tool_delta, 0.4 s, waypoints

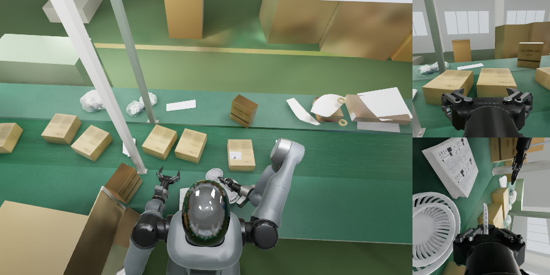R 97 1267 536, -68 44 59, -32 -90 30, 12. L -201 1237 597, 17 26 95, 98 3 -18, 102. Camera 1410, 1 83 55, 100 -1 0

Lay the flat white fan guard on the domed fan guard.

R496462396512514490488
